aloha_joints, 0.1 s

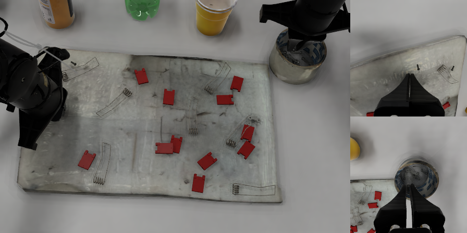R joints 9 126 -100 -2 65 16, 453 -234 73, 9 1 -100, -9 -100 -1, 6. L joints -26 109 -57 4 26 -105, 343 142 27, 26 -12 -96, 93 -23 28, 0. Camera -3 4 710, 44 -6 -89, 0 -100 7
[-0.462, 1.895, -1.002, 0.069, 0.450, -1.828, 0.00, 0.159, 2.207, -1.749, -0.029, 1.140, 0.277, 0.06]

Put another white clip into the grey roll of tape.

[-0.454, 1.911, -0.986, 0.061, 0.465, -1.823, 0.00, 0.111, 2.259, -1.736, -0.028, 1.057, 0.203, 0.00]
